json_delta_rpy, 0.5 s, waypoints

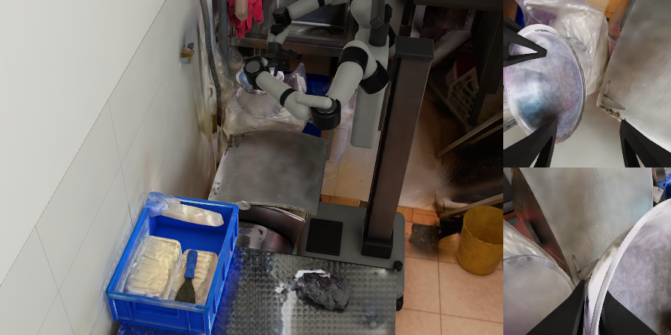R 394 -93 225, -7 66 -75, 37 71 59, 9. L 407 72 324, -10 -50 -86, -32 84 -44, 54. Base. Camera 115 1875 1627, 13 -72 -69, -98 -18 0

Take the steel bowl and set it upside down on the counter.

{"right": {"position": {"x": -0.4, "y": 1.1, "z": 0.5}, "rotation": {"roll": 0.1, "pitch": 0.1, "yaw": 0.1}, "grip": 0.00}, "left": {"position": {"x": 11.3, "y": -35.0, "z": -65.2}, "rotation": {"roll": -2.2, "pitch": -17.0, "yaw": 1.1}, "grip": 0.61}}
